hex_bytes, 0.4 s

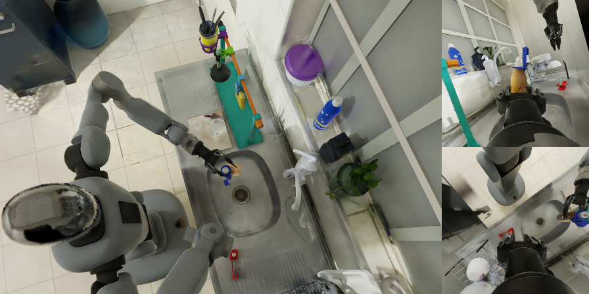R -7 1178 -5, 8 100 1, 32 -4 95, 27. L 42 1282 274, 80 -5 -59, -55 31 -77, 53. Camera 1444, 0 96 29, 100 0 0

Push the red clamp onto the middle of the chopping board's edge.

5DC56DB948C0874E79BE78204DC646E337F874AE0A
